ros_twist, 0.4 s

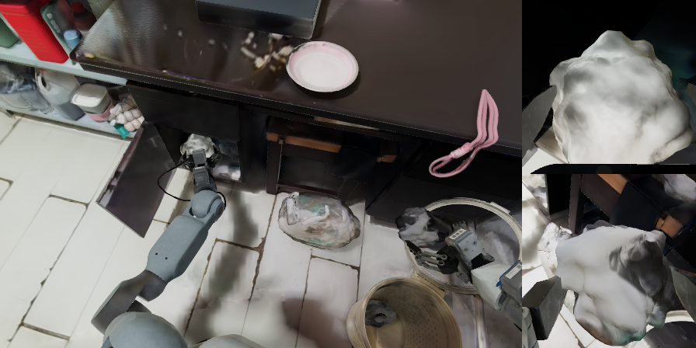R 438 -167 564, 58 58 -58, 81 -52 29, 80. L 583 530 277, 76 57 -31, 60 -80 -1, 101. Camera 111 81 1195, 44 18 -88, 39 -92 0

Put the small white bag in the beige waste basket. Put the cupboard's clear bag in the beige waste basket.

right_twist: {linear: {x: 0.001, y: -0.001, z: 0.001}, angular: {x: 0.00, y: 0.00, z: 0.00}}
right_gripper: {position: 0.040}
left_twist: {linear: {x: -0.034, y: -0.035, z: -0.007}, angular: {x: -0.05, y: 0.08, z: 0.59}}
left_gripper: {position: 0.101}
